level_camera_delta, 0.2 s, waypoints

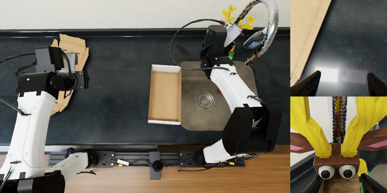R 333 584 419, 59 41 70, 77 -1 -64, 42. L -271 589 235, 0 91 42, 100 0 1, 60. Camera 780, -1 96 26, 100 1 0

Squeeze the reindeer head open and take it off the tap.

R492489483503503501493 L500500500500500500501
